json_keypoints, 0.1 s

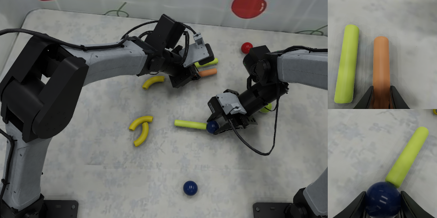R 222 -128 33, -31 67 -67, 91 41 -2, 34. L 385 -84 23, 18 -66 -73, -96 -28 2, 16. Camera -20 -1 678, 41 1 -91, 1 -100 -1
{"right": {"points": [259.0, -209.0, 113.8, 196.9, -139.5, 33.4, 246.7, -117.4, 32.5]}, "left": {"points": [363.0, -4.6, 110.1, 367.3, -89.4, 23.5, 401.8, -79.2, 22.7]}}

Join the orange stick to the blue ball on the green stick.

{"right": {"points": [258.9, -208.9, 113.7, 202.2, -137.2, 33.1, 241.6, -119.8, 32.4]}, "left": {"points": [328.8, 24.4, 155.2, 348.2, -58.5, 70.0, 367.5, -51.2, 69.8]}}
